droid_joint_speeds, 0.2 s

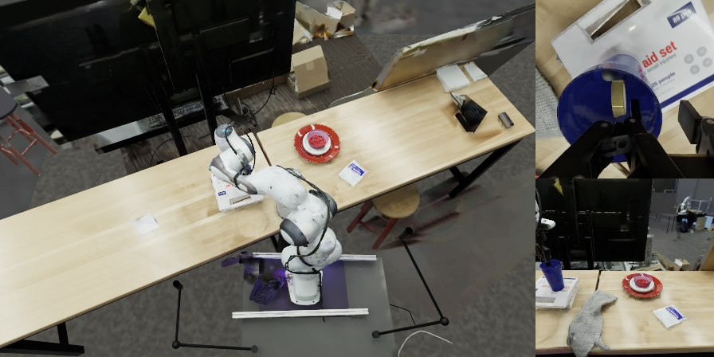R joints 12 -6 28 -117 -1 113 58, 412 342 215, 5 -4 -100, 30 95 -2, 40. Camera -407 197 1686, 46 -1 -89, 0 -100 1

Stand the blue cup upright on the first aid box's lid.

[0.00, 0.00, 0.00, 0.00, 0.00, 0.00, 0.00, 0.55]
